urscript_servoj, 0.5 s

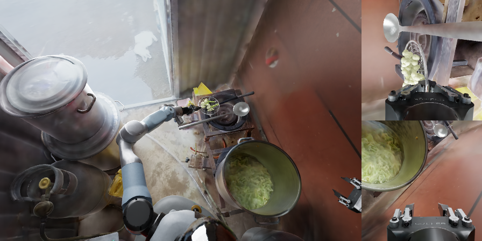R joints -44 -29 46 105 33 -21 -76, 436 -372 474, 52 4 -85, 85 -2 52, 50. L joints 162 46 -92 -51 6 -23 -17, 742 284 23, 74 -51 -44, -32 31 -89, 7. Camera 92 92 1155, 39 21 -90, 48 -88 0
servoj([-0.7720, -0.5023, 0.8054, 1.8251, 0.5728, -0.3688, -1.3237]) # right
rq_move(132) # right
servoj([2.8342, 0.7981, -1.6040, -0.8966, 0.1081, -0.3973, -0.3002]) # left
rq_move(239) # left

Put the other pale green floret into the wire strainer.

servoj([-0.7507, -0.5333, 0.7615, 1.8258, 0.6096, -0.3506, -1.2948]) # right
rq_move(131) # right
servoj([2.8322, 0.8044, -1.5903, -0.8870, 0.1020, -0.3990, -0.3088]) # left
rq_move(255) # left
